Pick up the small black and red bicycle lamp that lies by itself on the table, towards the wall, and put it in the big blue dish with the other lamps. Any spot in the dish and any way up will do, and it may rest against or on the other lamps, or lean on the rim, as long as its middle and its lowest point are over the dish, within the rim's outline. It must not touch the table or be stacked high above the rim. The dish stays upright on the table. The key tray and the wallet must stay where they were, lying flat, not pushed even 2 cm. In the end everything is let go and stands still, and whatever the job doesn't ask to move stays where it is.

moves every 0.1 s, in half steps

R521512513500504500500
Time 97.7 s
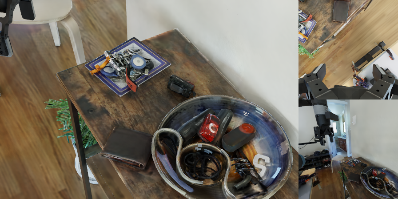C548 R450624395500600501477501403085

R545522528500508500500
R585546554500514500500
R620568576500516500500
R646588593500520500500
R661602602500524500500
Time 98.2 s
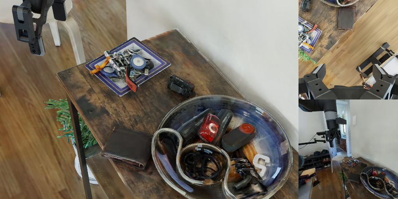C548 R464631403500600501470501405085

R665616606498526500500
R667624606498528502500
R663632606498528502500
R661638604498530502500
R657646602500530500500
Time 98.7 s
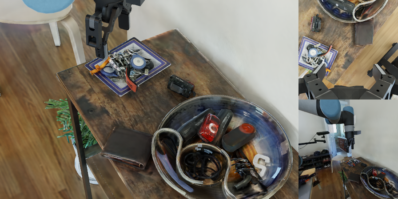C548 R489649419500600501457501410085

R653652600500530500500
R648662595500528500500
R642668591500526500500
R622662580498524502500
R605652569498522502500
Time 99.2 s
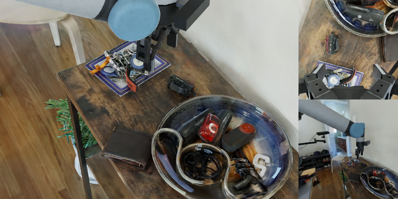C548 R511672433500600501444501417085

R577628554498516502500
R558604539500512500500
R535572526500508500500
R519546515
R510526508
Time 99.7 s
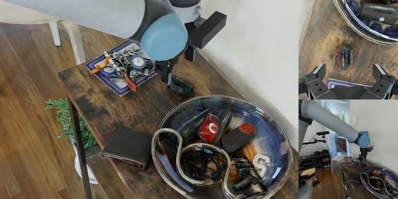C548 R520686438500600500439500421085

R504514506
R500508504
R498506502
hold
hold
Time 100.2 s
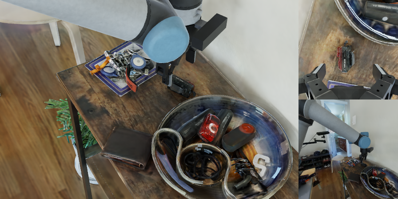C548 R520687439500600500439500421085

hold
hold
R508520504500498500487
R516538507500498500487
R516558507500498500487
R514572507
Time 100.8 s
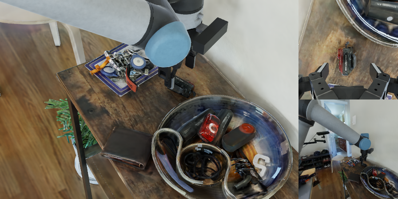C548 R521691439500600500439500421073

R510566504
R506558502
R504540502
R502526500
R500514500500500500460
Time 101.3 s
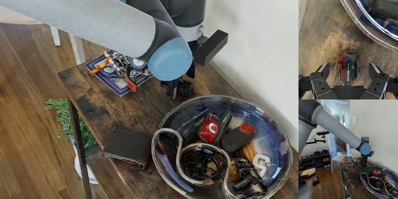C548 R522699440500600500439500421072

R500508500500500500460
R498504500500500502460
hold
R498502500500500502460
R500500500500500500460
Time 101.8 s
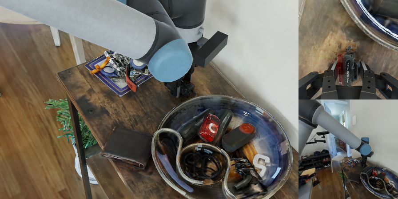C548 R522700440500600500439500421039

R500500500500500500461
R500500500500500500461
R502500500500500500461
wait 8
R500478498
R500456498
R504414492
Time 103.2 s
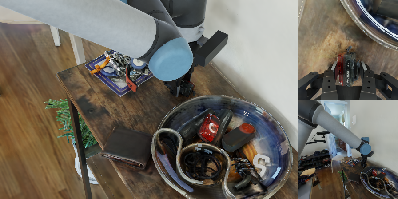C548 R522698440499600500439500421039

R511376486500504498490
R532354456500506498490
R554344425500510498490
R580372384500512498490
R599404353500514498490
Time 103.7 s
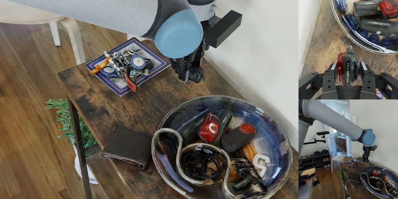C548 R527680432499600500437499423039

R612436331500516498490
R619460318500516498490
R623478312500518498490
R625492310500518498490
R612522327500518498490
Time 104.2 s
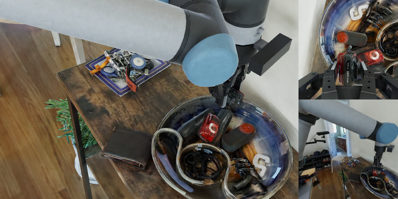C548 R545675407499600500431500428039

R600548347500516498490
R574570383500516500490
R554586417500514500490
R535582446500510500490
R522576465500508498490
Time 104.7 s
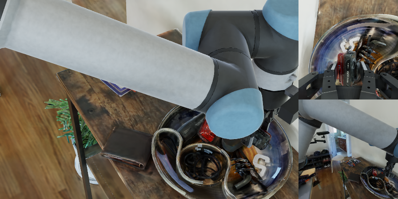C548 R555685390499600500425500433039

R515564479
R509554486
R504544490
R502536494
R502528494
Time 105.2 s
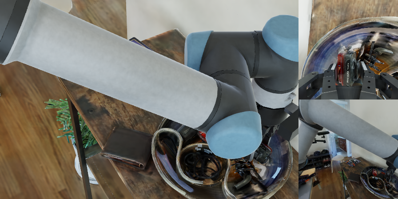C548 R556693389500600501425500434039

R500522496
R500516496
R498514494
R496512494
R494512494
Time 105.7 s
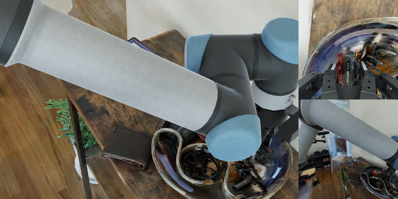C548 R557694389501600501425501434039

R494512494
R494512494
R494512494
R494512494
R494512494498500502514
R494512494498500504514
R494512494498500504514
R494512494498500504514
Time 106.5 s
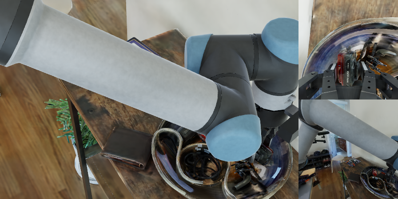C548 R557694389501600500425501434046

R494510496500500502513
R496506496
R498502496
hold
hold
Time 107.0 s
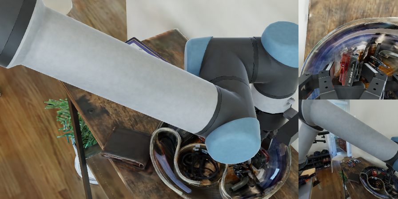C548 R556695388500600500425500434053

hold
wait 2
R502478502
R502458502
R500420500
R500386500
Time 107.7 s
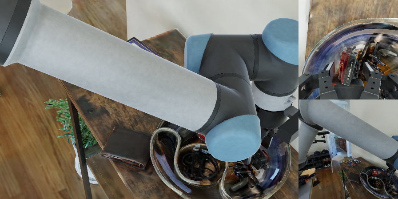C548 R556692388500600500425500434053

R492366496
R484358491
R479376487
R473398485
R479430489
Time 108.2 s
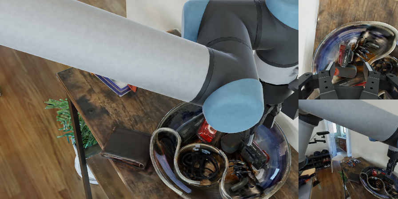C548 R553675387499600500424500434052

R486454491
R492474496
R496484498
R498490500
R500492502
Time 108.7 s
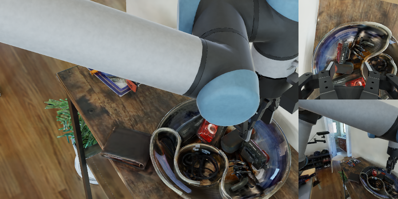C548 R552671386500600500424500434052

R500492502
R500494502
hold
hold
hold
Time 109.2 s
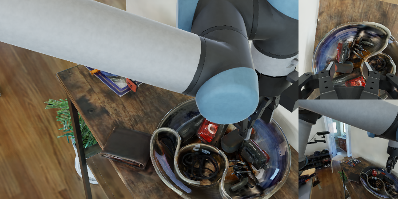C548 R552670386500600500424500434052

hold
hold
hold
hold
hold
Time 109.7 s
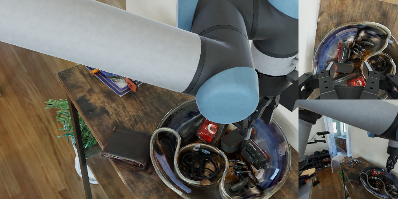C548 R552670386500600500425500434052

hold
hold
hold
hold
hold
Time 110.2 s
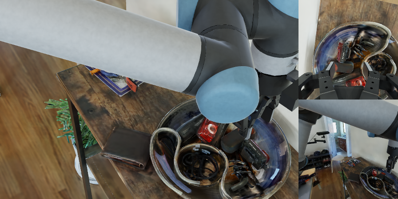C548 R552670386500600500425500434052

done
